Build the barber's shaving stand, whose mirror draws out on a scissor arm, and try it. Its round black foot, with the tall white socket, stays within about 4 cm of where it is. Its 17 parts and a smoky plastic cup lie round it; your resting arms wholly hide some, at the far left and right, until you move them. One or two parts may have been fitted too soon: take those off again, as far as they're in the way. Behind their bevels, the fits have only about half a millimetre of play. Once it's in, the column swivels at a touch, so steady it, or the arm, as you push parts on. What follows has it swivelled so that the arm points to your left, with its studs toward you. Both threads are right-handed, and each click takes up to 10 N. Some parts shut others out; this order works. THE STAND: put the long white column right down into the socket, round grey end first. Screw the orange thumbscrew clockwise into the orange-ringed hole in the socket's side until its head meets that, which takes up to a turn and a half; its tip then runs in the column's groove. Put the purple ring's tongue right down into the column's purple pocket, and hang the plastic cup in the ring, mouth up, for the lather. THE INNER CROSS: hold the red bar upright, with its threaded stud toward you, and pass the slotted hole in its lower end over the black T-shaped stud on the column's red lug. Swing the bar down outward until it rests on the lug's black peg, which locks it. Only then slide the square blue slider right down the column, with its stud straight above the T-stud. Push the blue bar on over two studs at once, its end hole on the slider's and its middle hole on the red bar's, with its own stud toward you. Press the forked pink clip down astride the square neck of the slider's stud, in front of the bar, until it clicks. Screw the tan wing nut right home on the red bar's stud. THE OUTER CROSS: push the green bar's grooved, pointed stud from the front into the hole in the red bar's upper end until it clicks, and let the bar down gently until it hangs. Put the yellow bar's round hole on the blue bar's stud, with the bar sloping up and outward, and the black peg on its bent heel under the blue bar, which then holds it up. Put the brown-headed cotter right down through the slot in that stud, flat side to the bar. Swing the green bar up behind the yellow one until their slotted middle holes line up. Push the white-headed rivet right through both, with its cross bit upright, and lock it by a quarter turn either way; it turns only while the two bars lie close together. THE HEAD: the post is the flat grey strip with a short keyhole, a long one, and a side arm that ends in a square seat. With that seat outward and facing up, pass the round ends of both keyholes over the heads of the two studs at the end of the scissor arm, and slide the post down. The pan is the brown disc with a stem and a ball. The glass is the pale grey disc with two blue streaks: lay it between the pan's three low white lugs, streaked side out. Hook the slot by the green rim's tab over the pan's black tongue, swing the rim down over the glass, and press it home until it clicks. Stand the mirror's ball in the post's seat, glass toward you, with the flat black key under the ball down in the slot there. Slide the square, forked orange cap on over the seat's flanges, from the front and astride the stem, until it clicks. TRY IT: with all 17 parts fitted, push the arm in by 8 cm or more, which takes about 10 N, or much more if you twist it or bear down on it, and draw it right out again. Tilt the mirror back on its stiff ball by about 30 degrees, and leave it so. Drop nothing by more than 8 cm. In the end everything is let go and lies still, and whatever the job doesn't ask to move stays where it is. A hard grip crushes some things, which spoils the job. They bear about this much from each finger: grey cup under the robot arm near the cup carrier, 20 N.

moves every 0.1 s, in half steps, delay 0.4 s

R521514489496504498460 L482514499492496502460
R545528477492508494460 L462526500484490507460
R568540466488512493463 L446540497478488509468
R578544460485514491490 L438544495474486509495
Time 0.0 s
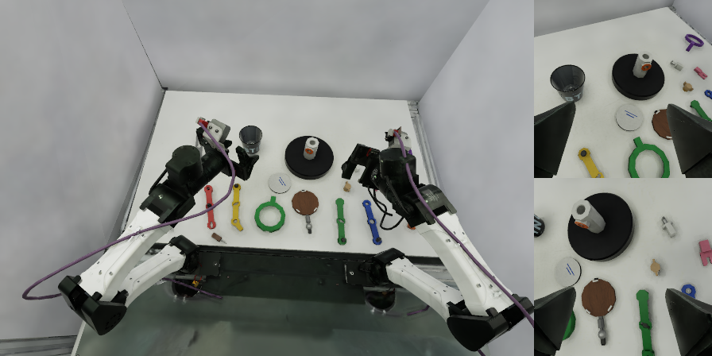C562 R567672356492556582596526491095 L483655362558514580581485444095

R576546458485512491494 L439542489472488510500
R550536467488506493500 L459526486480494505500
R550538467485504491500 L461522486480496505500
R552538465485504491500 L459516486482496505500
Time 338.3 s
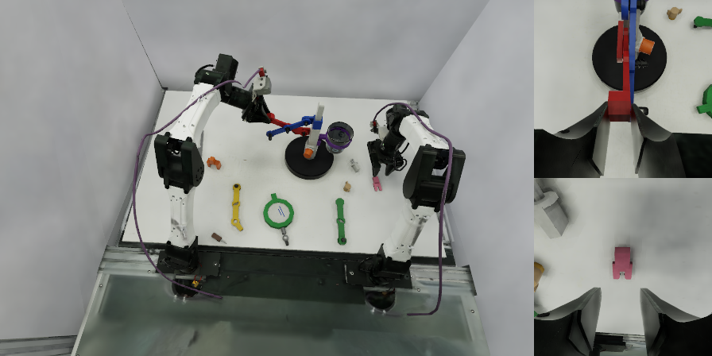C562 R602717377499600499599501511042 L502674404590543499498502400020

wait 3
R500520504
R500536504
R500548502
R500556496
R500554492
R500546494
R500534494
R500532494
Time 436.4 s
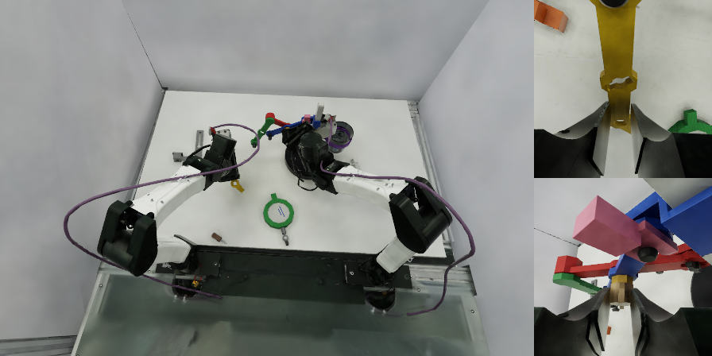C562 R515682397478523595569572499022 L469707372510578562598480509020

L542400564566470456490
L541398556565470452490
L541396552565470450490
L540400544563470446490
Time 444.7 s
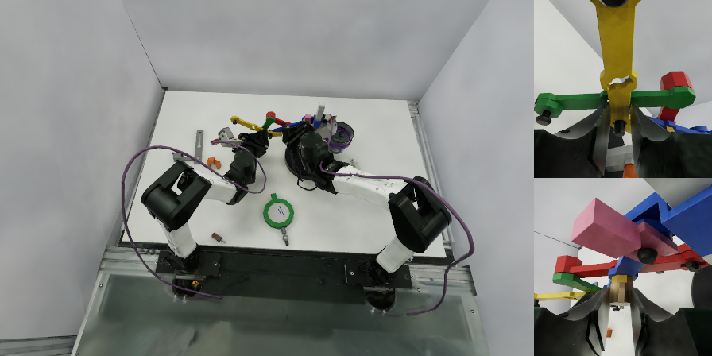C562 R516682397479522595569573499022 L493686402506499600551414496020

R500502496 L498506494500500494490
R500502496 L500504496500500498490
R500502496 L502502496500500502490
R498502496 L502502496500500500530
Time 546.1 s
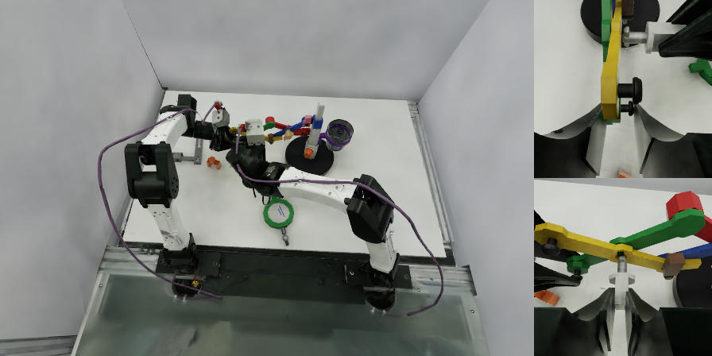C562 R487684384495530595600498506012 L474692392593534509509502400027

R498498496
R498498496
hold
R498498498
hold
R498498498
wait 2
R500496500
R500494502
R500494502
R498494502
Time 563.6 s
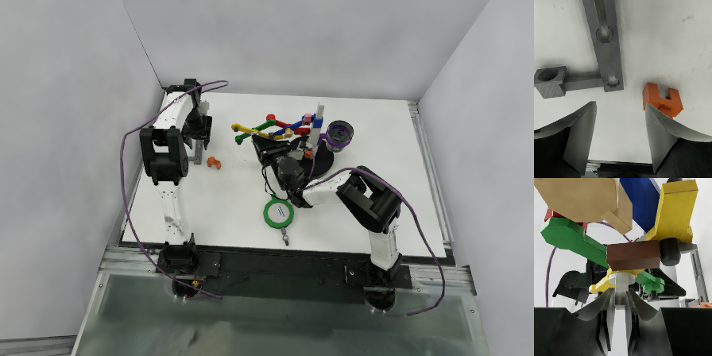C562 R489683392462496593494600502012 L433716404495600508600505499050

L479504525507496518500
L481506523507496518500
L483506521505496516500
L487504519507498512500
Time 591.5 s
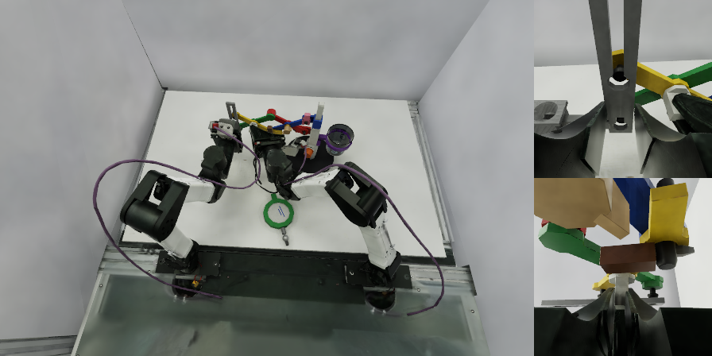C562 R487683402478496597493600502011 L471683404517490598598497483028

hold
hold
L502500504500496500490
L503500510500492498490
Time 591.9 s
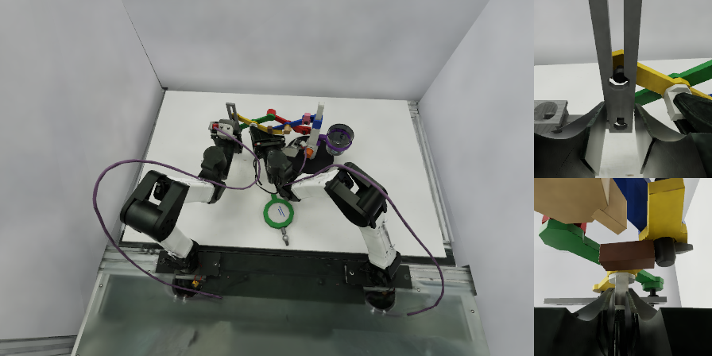C562 R487683401478496597493600503011 L471683403517491598598497483028

L501500510500492498490
L501500510500494498490
L501500510
L501500510
L501500510
L501500510
L501500510
L501498510
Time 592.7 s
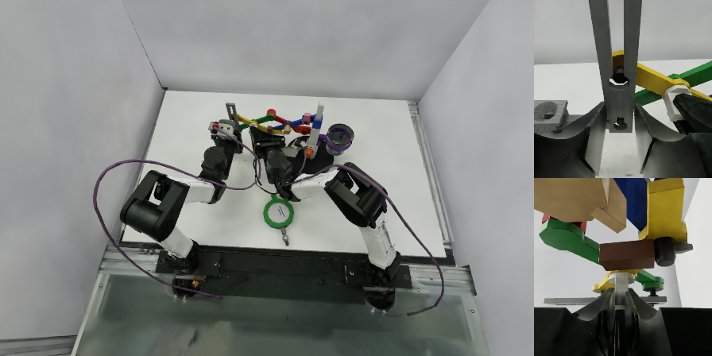C562 R487683401478496597493600503011 L471683403516491598599496484028

L500498506
L498500504
hold
hold
hold
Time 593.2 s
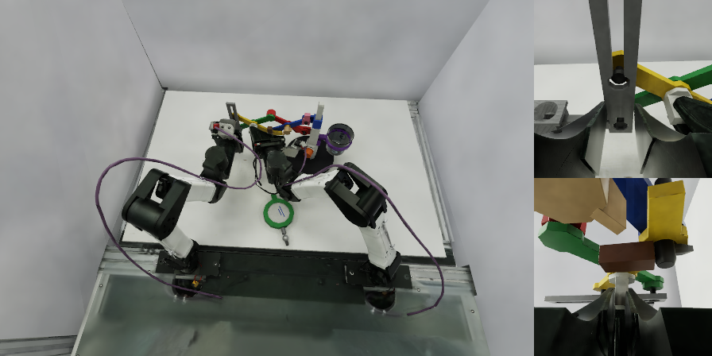C562 R487683401478496597493600503011 L472683404515490598599496485028

hold
hold
hold
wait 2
L504500506
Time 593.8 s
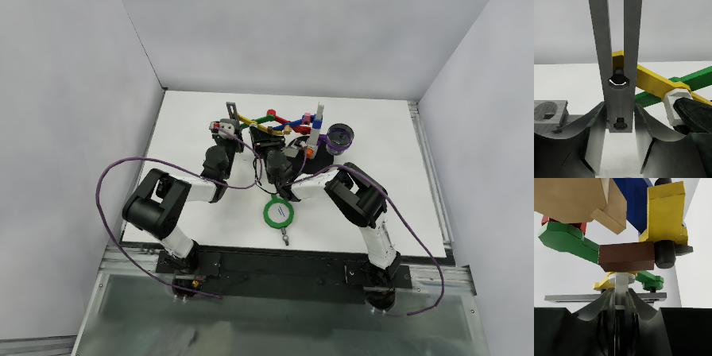C562 R487683401478496597493600503011 L472683404514491598599496485028

L505500510
L505498514
L507498518
L505500510
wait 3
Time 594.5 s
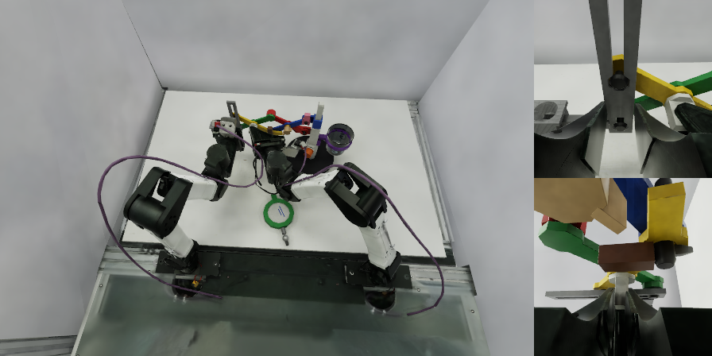C562 R487683401478496597493600503011 L472683406513491599599496486028

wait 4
L502504502
L502506502
L500512502
L500516502
L500520500
L500526500
L500532498
L500538496494504504490
L500538494494504504490
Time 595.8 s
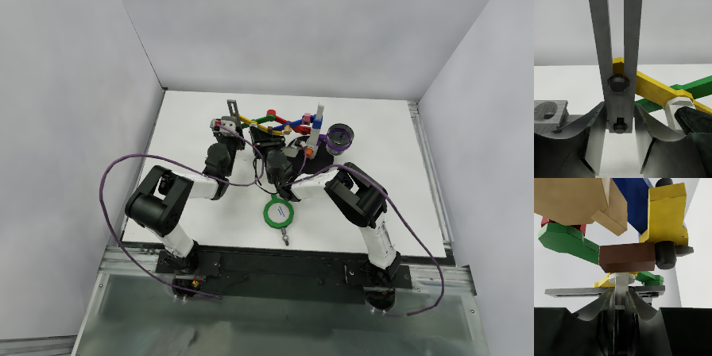C562 R487683401478496597493600503011 L472683407513490599599495487028

L500544492490504507490
L500550492486504507490
L500554492484504509490
L500554492484504509490
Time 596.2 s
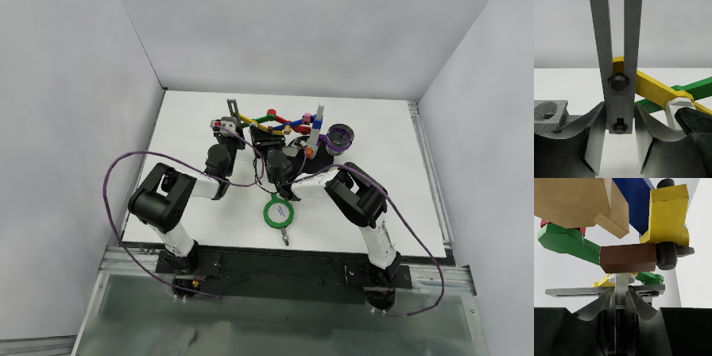C562 R487683401478496597493600503011 L472683407513488598599495487028

L500552492486504509490
L500552492484504509490
L500554492484504509490
L500554492484504509490
L500552492484504509490
L500552492484504509490
L500554492484504509490
L499558488487510511490
L497562486489514515490
L497562486489514515490
L497558486489512513490
L497548486491508511490
L497544486491508511490
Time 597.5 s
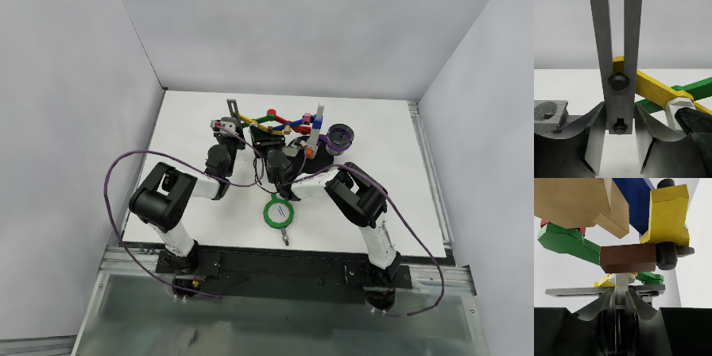C562 R487683401478496597493600503011 L472683407513487598599495486028

L497544486491508511490
L497544486491508511490
L497544486491506511490
L497544486489506511490
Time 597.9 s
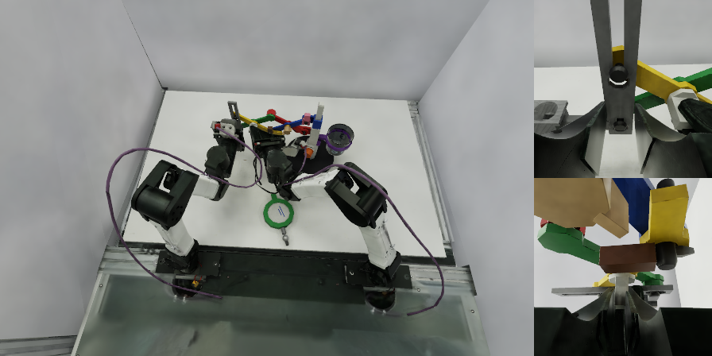C562 R487683401478496597493600503011 L472686407515488598599495484028

L497544486489506511490
L497544486489506513490
L497550484487504513490
L499556484483500513490
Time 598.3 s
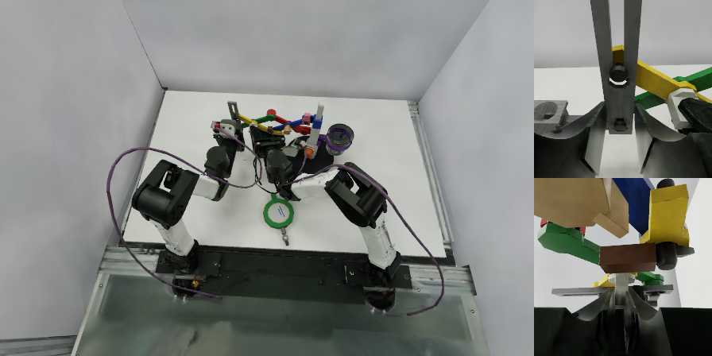C562 R487683401478496597493600503011 L472686407516487598599495484028

L499558484483498513490
L497558484483500513490
L495554484483500513490
L495552484485500513490
L495550484485500513490
L495552484485500513490
L495548486485502513490
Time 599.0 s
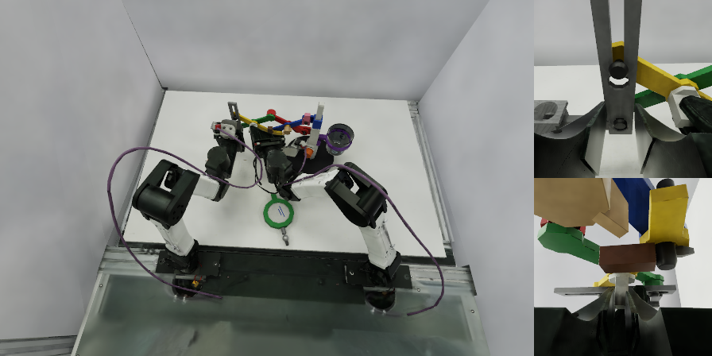C562 R487683401478496597493600503011 L472686407515488598599495484028

L495544488487502511490
L495542488487502511490
L497542490487502511490
L498540492487500511490
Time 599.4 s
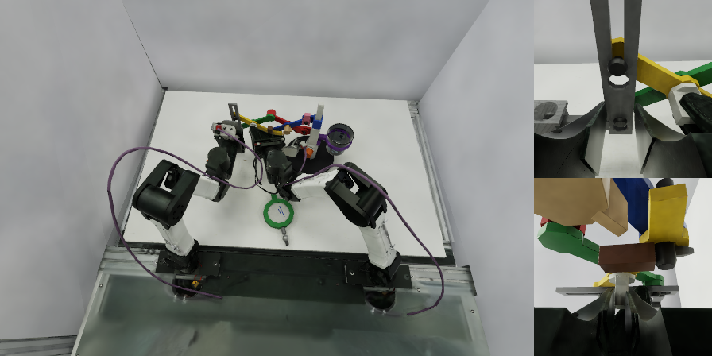C562 R487684401478496597493600503011 L472687407515489598599496485028

L496540494487500511490
L496540494487500511490
L494540494487500511490
L496540494487500511490
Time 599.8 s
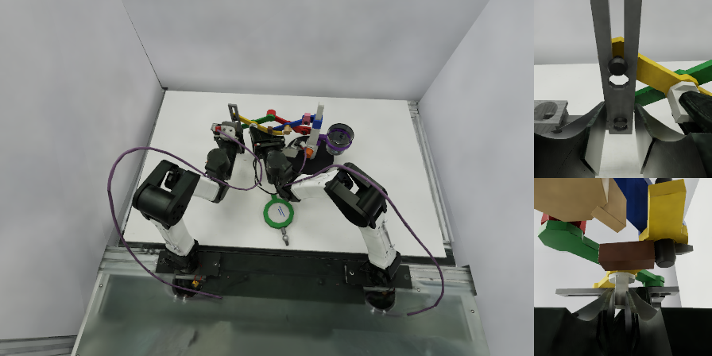C562 R487684401478496597493600503011 L472687406515488598599496484028

L496540494487500511490
R502498502 L498530494490500509490
R504496500 L498520496494500506490
R504496500500500500531 L498510498496500502490
R502496500500500500531 L498502500500500500490
R504496502500500502528
R506470506507502510500
R508468500507502510500
R508468494507502510500
R513470477507502510500
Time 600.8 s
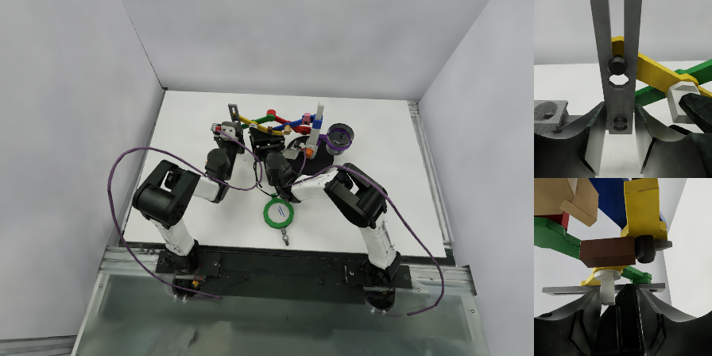C562 R486687400477500597497600499040 L472687406516488598599496484028

R516470461507502510500
R523472439507504512500
R528470424507506512500
R525462447509508514500
R541434454515510521500 L500502500498500500524
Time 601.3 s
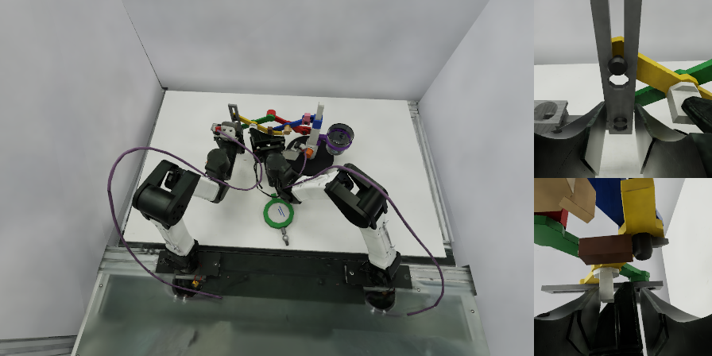C562 R487688398476500597497600499042 L472687406515488598599496484028

R558416459518512527500 L500502500498500500524
R558420471518512527500 L500502500498500500522
R571418484518510527500 L502482504506500496500
R578418496518506527500 L502482504506500496500
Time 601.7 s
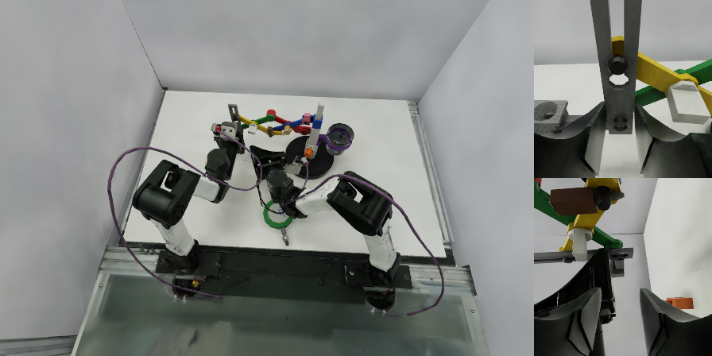C562 R487695385472506596504600494042 L472687406516488598599496484028

R600428496515502523500 L502482504506500496500
R578424506515504523500 L502482504506500496500
R579420508517502525500 L500482498506500496500
R574424502517498525500 L499484490506500496500
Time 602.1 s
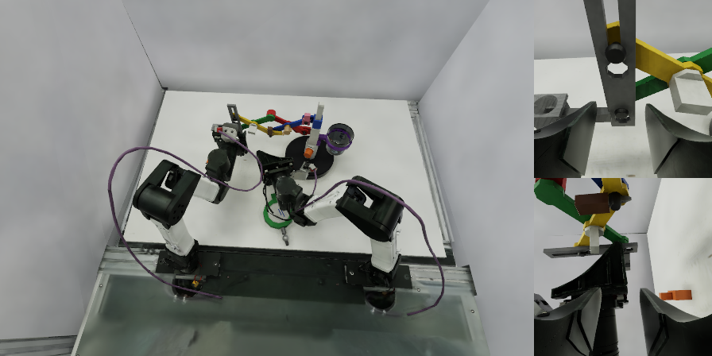C562 R494693379473505596502600496042 L472690406516492598599498484050

R592436495515494521500 L499484484506500496500
R574432504515498521500 L497484484506500496500
R570424502517496523500 L495486476506498496500
R568428498517494523500 L494486468504498496500
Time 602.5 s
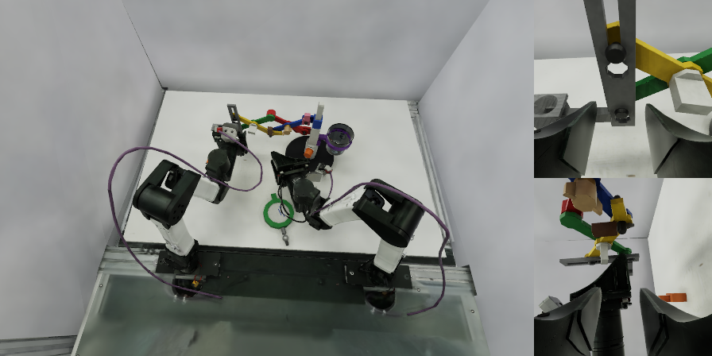C562 R506691377472504596501600496042 L472690406516492598599498484050

R582438495515494519500 L494486460504500496500
R570436500517498521500 L496480468506500496500
R554434499517496521500 L498466470512500493500
R542444498515494517500 L500460472514500493500
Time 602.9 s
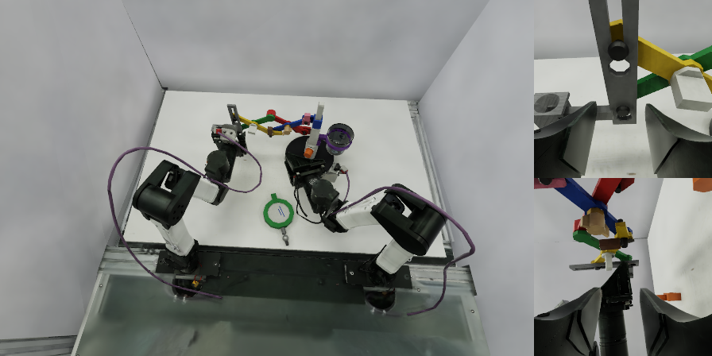C562 R517690375470505595501600495042 L472691404515491598599498484050

R546446499515496517500 L500462468514500493500
R544444502515498517500 L500454472516500491500
R534448502515498515500 L499450478518500491500
R528454502513498515500 L499450482518500491500
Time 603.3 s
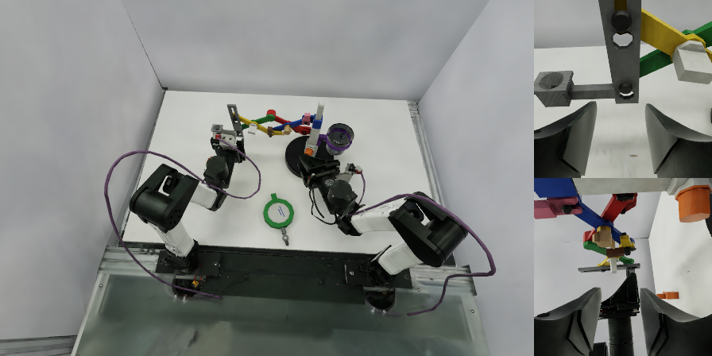C562 R527688374468504595499600496042 L470694400515495599599499485050

R526454505513500513500 L499452482518500491500
R528456504513502513500 L501452482518502491500
R530454504513502513500 L503452482518502491500
R530454506513502513500 L503450484518502491500
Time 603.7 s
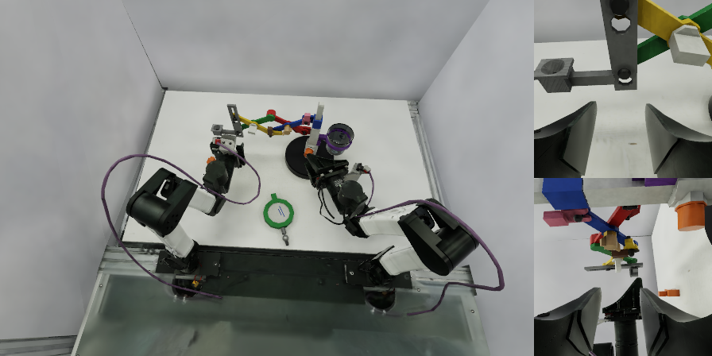C562 R533687373465503594498600496042 L470695396515496599599499485050

R524456507513504513500 L503450488518502491500
R516456507513504513500 L504450492518500491500
R512458507513504513500 L502452494518500491500
R513456509513504513500 L502454494516500491500
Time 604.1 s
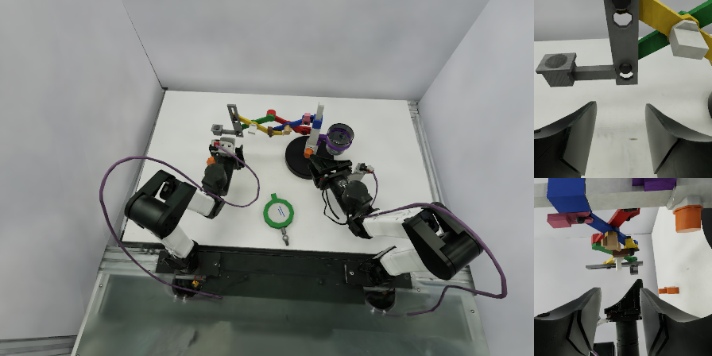C562 R535687372463503593497600496042 L470695394515496599599499485050

R513456509513504513500 L502454496516502491500
R515456509513506513500 L502458496514502493500
R513456509513506511500 L504470498512502495500
R508458508513504511500 L502488498
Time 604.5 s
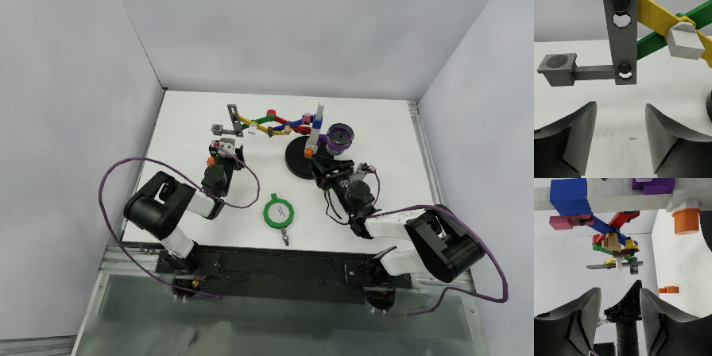C562 R536687372463503593497600496042 L470694393515495599599499485050

R506462506513504509500
R504472504510502505500 L500508500
R502482504506502504500 L500512502
R500492504 L500512502
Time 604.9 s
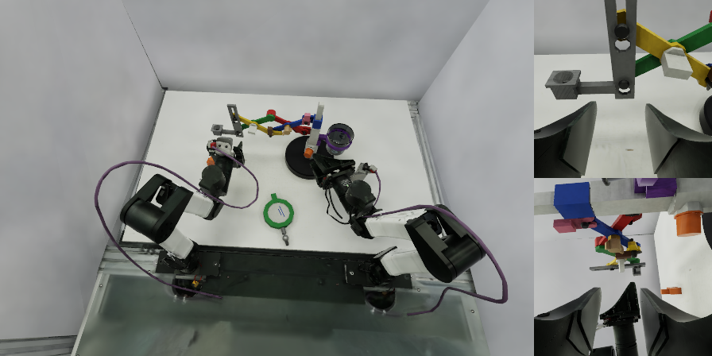C562 R537685373463501593495600497042 L470688393514487598599496485050

R500498504 L500512502
R498500504 L500510502
L500508502
L500504500
